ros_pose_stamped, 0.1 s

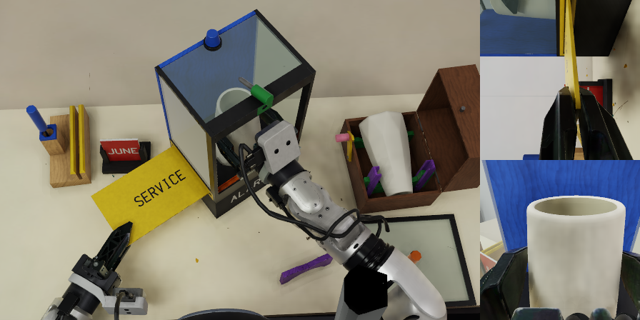R 405 -26 167, 83 55 -2, 55 -83 0, 67. L 270 141 81, 85 -53 0, 0 0 -100, 3. Camera -9 2 875, 44 -4 -90, -5 -100 1
right_pose: {position: {x: 0.4050, y: -0.0256, z: 0.1667}, orientation: {x: -0.684, y: -0.206, z: -0.670, w: 0.203}}
right_gripper: {position: 0.0666}
left_pose: {position: {x: 0.2701, y: 0.1415, z: 0.0806}, orientation: {x: -0.342, y: 0.618, z: -0.620, w: 0.341}}
left_gripper: {position: 0.0029}

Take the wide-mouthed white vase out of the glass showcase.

right_pose: {position: {x: 0.4048, y: -0.0257, z: 0.1715}, orientation: {x: -0.679, y: -0.201, z: -0.675, w: 0.206}}
right_gripper: {position: 0.0263}
left_pose: {position: {x: 0.2757, y: 0.1291, z: 0.0818}, orientation: {x: -0.343, y: 0.617, z: -0.619, w: 0.343}}
left_gripper: {position: 0.0000}
